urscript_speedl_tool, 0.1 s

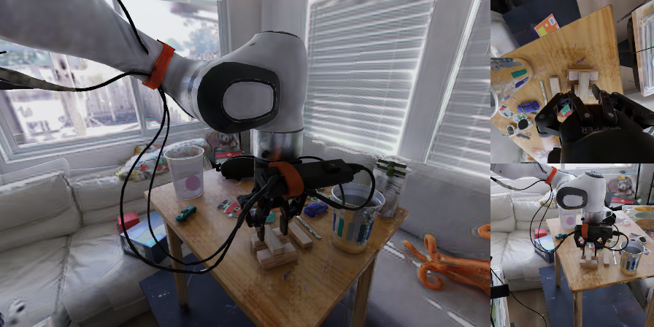R 47 300 362, -1 100 0, -95 -1 -33, 47. Camera 355, -1 38 92, 100 3 0

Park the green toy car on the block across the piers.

speedl(in_tool([-0.087, 0.075, -0.056, -0.01, -0.01, 0.39]), a=5)
rq_move(120)
